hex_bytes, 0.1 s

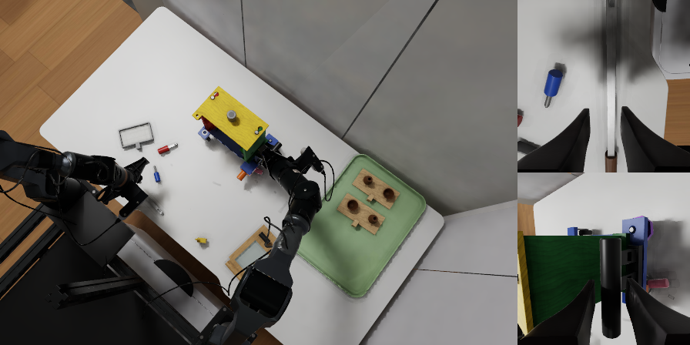R 27 1037 274, -38 68 62, 54 71 -45, 29. L -368 1130 213, 2 100 4, -70 4 -72, 29. Camera 1191, 0 98 22, 100 0 0

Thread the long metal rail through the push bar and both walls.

7FF80A800800800800B44800800800800800800B8E
